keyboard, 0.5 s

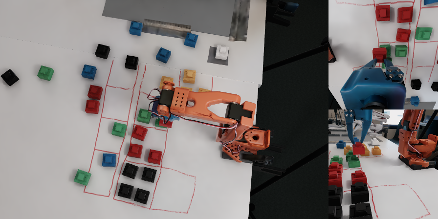R -1 816 233, 1 100 3, -97 0 24, 15. Camera 896, 0 96 29, 100 0 0

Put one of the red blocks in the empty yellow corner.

> d37 r2 w52 q6 l1 x15
